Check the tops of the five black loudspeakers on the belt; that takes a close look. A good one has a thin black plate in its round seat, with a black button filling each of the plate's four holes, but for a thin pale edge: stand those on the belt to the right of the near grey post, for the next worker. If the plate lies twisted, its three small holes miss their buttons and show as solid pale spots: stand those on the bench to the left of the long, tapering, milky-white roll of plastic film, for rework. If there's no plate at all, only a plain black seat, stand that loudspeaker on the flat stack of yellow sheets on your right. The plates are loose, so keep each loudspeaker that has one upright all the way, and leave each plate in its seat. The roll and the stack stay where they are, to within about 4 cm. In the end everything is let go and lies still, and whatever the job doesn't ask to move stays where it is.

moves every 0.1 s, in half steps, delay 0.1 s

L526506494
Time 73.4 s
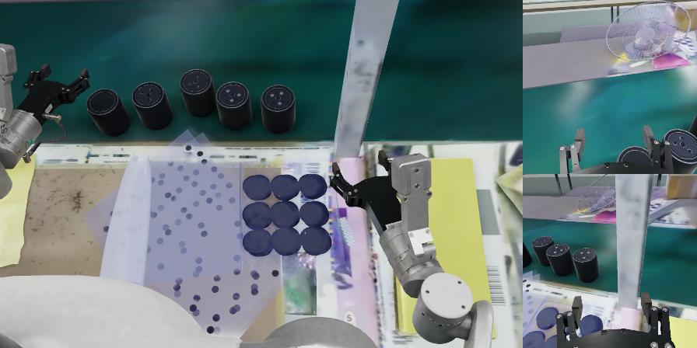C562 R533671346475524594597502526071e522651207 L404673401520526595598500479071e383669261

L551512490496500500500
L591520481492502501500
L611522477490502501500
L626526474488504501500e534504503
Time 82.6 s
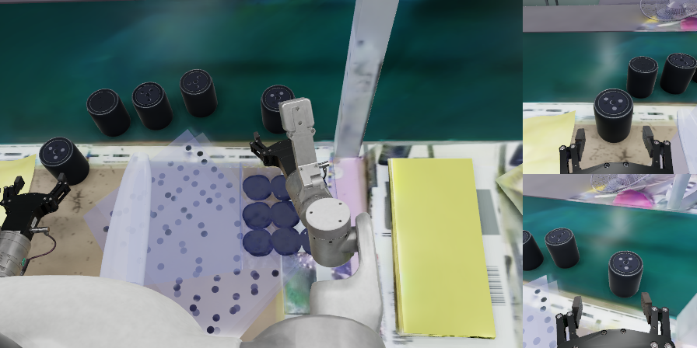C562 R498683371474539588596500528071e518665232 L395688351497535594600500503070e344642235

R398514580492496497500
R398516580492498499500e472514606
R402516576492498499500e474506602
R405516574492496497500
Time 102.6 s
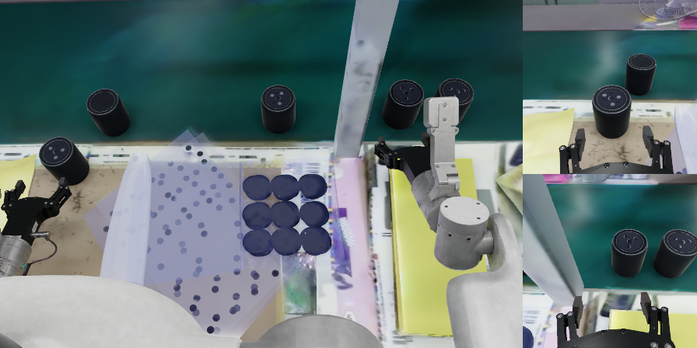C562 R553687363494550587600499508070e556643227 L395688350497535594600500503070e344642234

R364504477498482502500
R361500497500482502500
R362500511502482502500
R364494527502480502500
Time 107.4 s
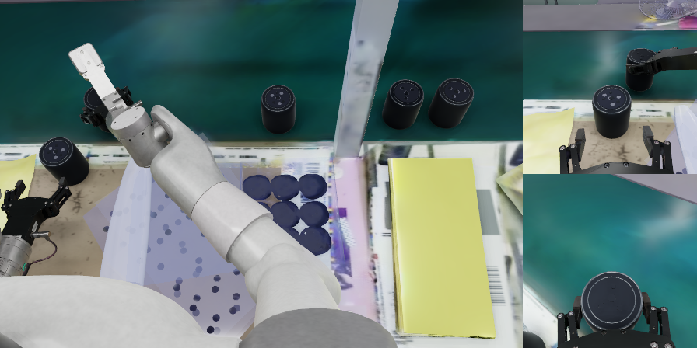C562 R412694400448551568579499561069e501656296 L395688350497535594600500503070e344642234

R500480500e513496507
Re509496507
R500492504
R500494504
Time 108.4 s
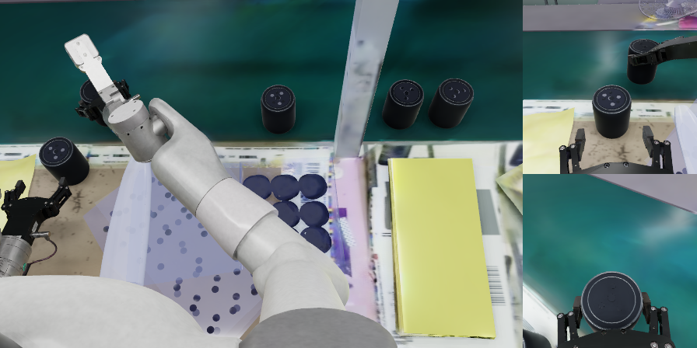C562 R412690400447550569579500561069e504656297 L395688350497535594600500503070e344642234

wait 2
R527498492
R555498482500502500490
R594506471498510500490
R615508463498516500490
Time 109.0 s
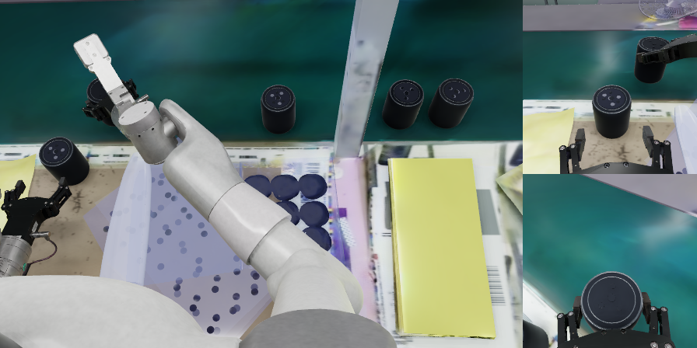C562 R419688397448549570580500560069e510658293 L395688350497535594600500503070e344642234

R625510456498522498490
R624512450498524498490
R620512444498524500490
R622514442498528498490
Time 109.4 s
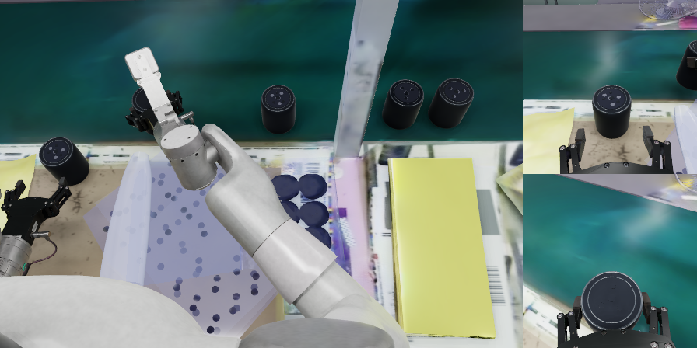C562 R443687390459549577588500547069e523663279 L395688350497535594600500503070e344642234

R619514436496530498490
R615512431496530500490
R617510431498530500490
R615508431498532500490
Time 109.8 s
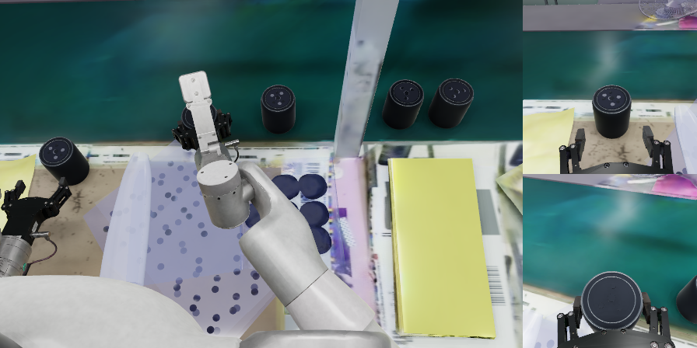C562 R467687378477549584596500527069e532665260 L395688350497535594600500503070e344642234

R615506433496534498490e510492397
R613504433496534500490e502488400
R618506443496534500490
R622508450496534500490
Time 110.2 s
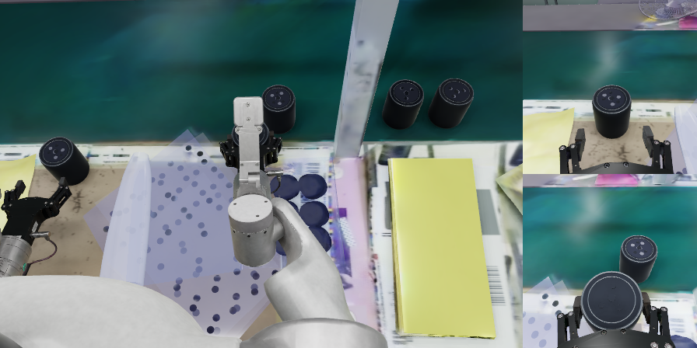C562 R491686367498549587600500502069e535663242 L395688350497535594600500503070e344642234

R627508460498534498490
R626508464498534498490
R628508468498532498490
R628506472498530500490
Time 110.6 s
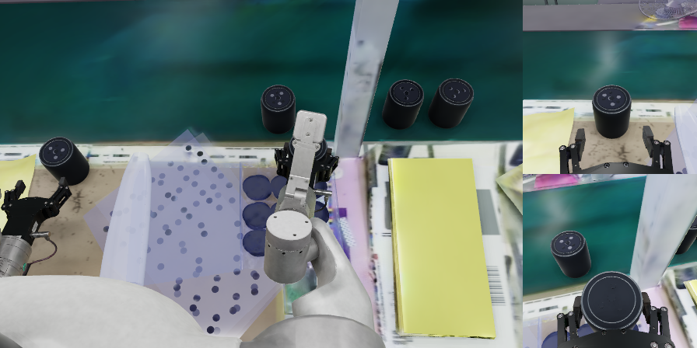C562 R517686360519549585598501478069e536659230 L395688350497535594600500503070e344642234

R630508474498530498490e485492465
R630506474498530498490e482496473
R628514474498528500490
R629514476498524500490
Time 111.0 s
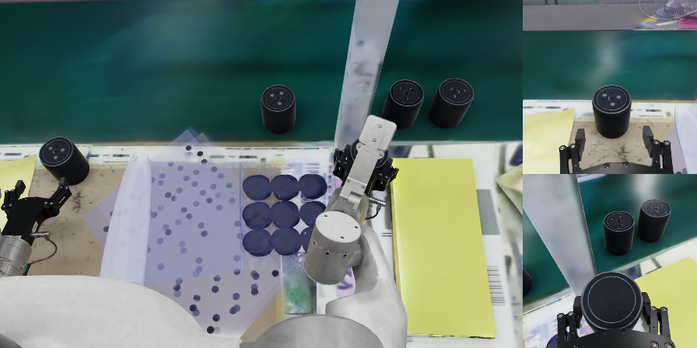C562 R543686355536549579591501458069e535657224 L395688350497535594600500503070e344642234

R627518476498522498490
R629520478498520498490
R601530482498512498490
R579532486498506498490
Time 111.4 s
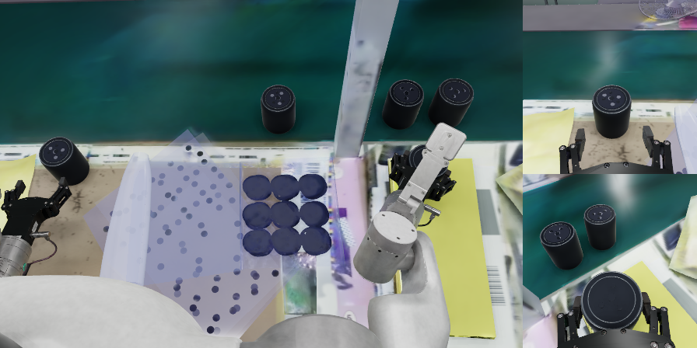C562 R568689352547550573584501445069e536656223 L395688350497535594600500503070e344642234

R541534489
R519528492e492504501
R504520498498500498514e490506501
R502512498
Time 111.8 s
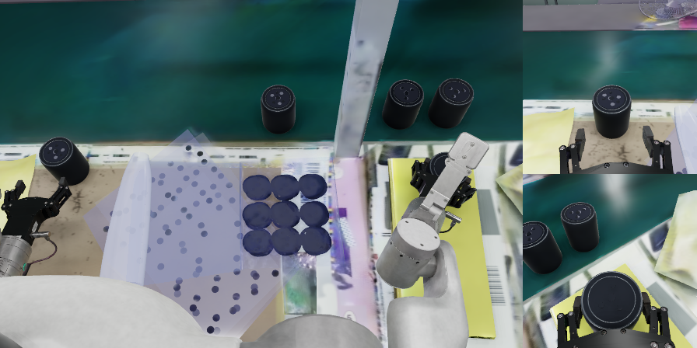C562 R575694350548550572583500444069e537655223 L395688350497535594600500503070e344642234

R500504498
R500506496
R500506496
R500506496
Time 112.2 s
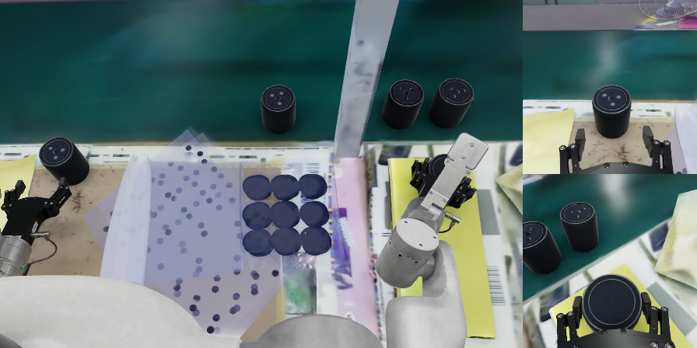C562 R575695351549549572583500444070e537656223 L395688350497535594600500503070e344642234

R500506496
R500504496
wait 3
R498492494 L525502510498504500500
R493482489 L550502520498506498500
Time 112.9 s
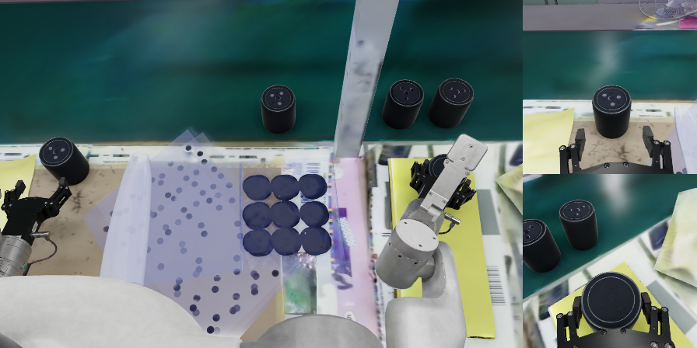C562 R575695350549550572583500444070e536655222 L396688350497536593600501503070e345643235

R484466475504500498500 L585500535500514498500
R475458464506500498500 L610500544498520500500
R461462443511500493500 L620498549496524498500
R452466430517500489500 L622496551496526498500
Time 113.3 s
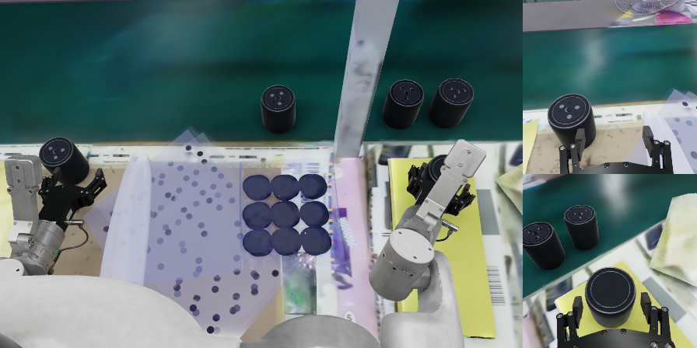C562 R571688344550546573583500444070e534652216 L414689357508538592600501491070e352652242

R453490434511500493500 L620498549496530500500
R464500447510500495500 L624498548496532500500
R480500473506498498500 L622498549496532500500e558536574
R491504491 L622496551496532500500e560528578
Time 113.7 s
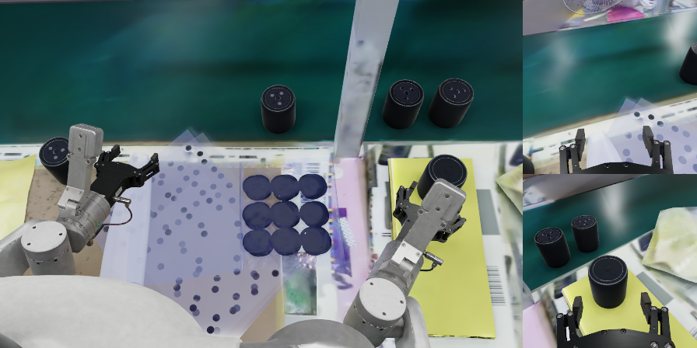C562 R564684333553536577583500444070e529645204 L439690366528542586595500469070e361661257

R498496502 L620498551494530502500
R498494502 L620496551496532502500
R498496502 L622496549496530502500
R498496504 L620498549496528502500
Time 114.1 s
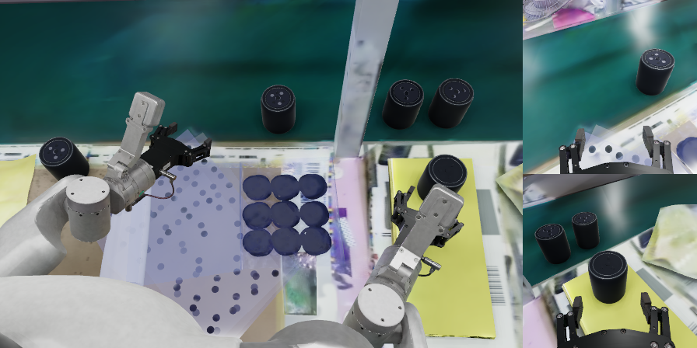C562 R564685332552536577583500444070e528644202 L464691375546546576586500448070e374664274

R500496502 L620496547498524502500
L614498547498520502500
L591498535498516502500
L564494527500510502500
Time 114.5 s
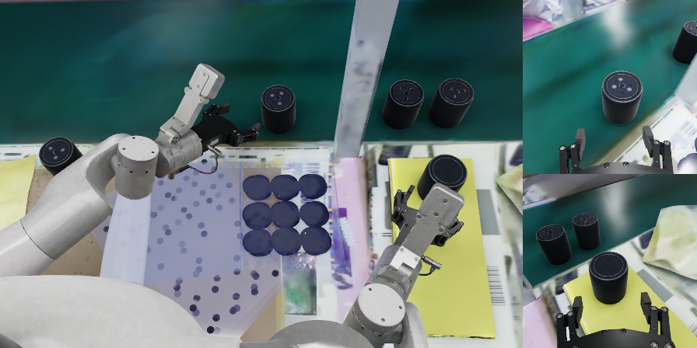C562 R564685333552536577583500444070e528644202 L487692384557549566576499435070e387662290

L533498513
L514496503
hold
hold
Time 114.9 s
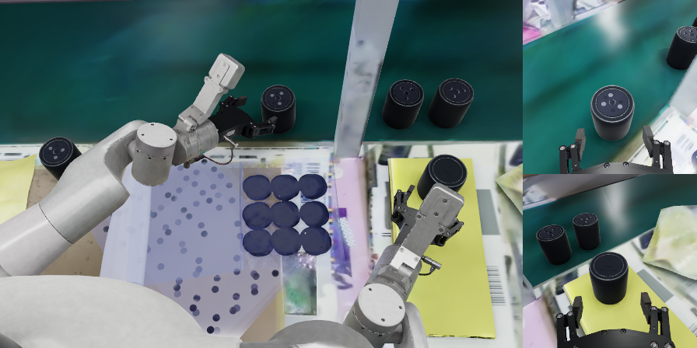C562 R563684333552536577583500444070e528644202 L493691386558550564574500433070e393660295

hold
L515512515
L531524532
L537530539
L537528539
L531524532
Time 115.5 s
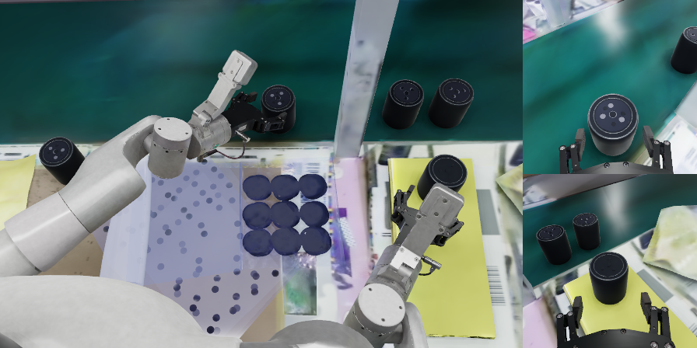C562 R563684333552536577583500444070e528644202 L499696393559549564574500433070e399657299

L524518526
L518514519e518476527
L513510515e512478525
L507506509502500502481
